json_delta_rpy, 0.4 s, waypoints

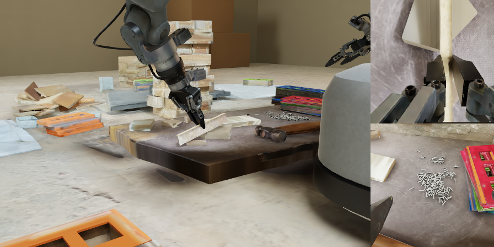R 292 -209 183, 79 12 -60, 16 -99 2, 101. L 368 230 43, -1 -51 -86, -98 -14 10, 11. Camera -371 772 260, 81 -54 -23, -55 -83 -1

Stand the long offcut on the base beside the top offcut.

{"left": {"position": {"x": 8.2, "y": -9.3, "z": 39.6}, "rotation": {"roll": -0.2, "pitch": -0.2, "yaw": -0.1}, "grip": 0.03}}
